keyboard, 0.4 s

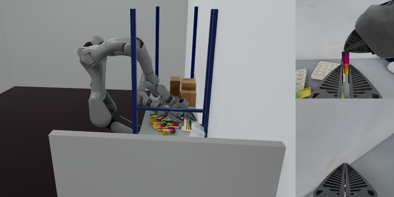R 315 737 1595, 74 67 13, -41 59 -70, 0. L 230 758 1630, 84 36 -40, -36 -16 -92, 17. Camera 824, 0 34 94, 100 0 0

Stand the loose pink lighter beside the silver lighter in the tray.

L> d12 f9 s2 e1 j1 x14
